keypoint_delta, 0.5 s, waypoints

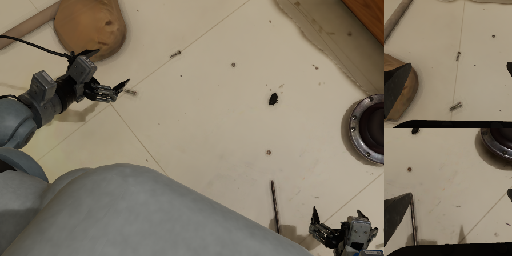R 337 1022 -14, 6 75 66, 100 -1 -8, 101. L -181 964 318, 57 57 59, 72 0 -69, 101. Camera 1207, 0 99 17, 100 0 0

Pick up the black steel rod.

R407553493476539416475542459
